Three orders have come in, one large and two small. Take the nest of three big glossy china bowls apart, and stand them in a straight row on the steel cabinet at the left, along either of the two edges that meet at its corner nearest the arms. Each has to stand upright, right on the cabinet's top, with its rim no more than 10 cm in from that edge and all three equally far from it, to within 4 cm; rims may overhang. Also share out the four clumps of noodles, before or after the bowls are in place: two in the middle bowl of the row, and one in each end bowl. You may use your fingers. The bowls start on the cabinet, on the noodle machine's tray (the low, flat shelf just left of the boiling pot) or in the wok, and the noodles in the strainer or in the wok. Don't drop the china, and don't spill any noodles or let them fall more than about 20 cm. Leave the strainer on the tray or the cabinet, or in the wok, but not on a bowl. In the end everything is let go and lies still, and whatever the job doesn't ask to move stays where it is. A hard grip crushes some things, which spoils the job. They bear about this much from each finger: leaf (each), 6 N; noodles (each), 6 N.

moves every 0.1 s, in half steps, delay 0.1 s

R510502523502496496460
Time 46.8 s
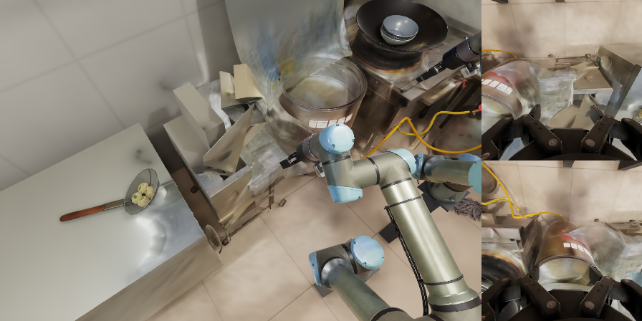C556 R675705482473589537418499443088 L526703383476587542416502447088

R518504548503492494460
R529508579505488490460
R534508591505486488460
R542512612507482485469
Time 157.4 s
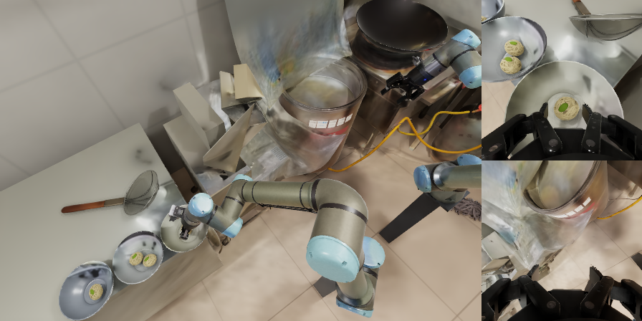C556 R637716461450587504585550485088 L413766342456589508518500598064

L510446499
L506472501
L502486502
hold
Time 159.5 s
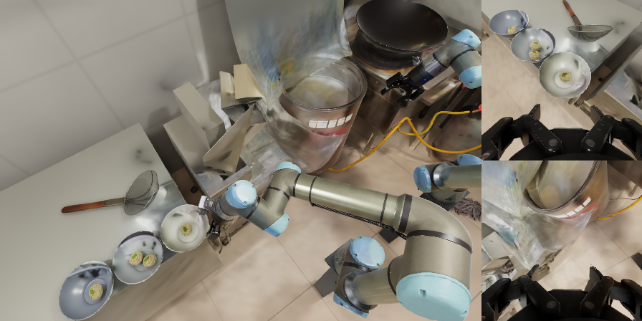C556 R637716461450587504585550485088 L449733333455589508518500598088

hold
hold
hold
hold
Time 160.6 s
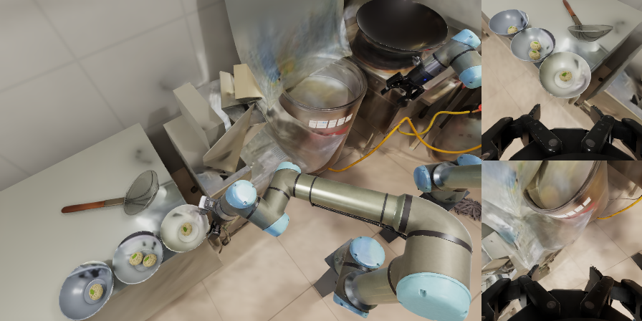C556 R637716461450587504585550485088 L449733333456589508518500598088

done
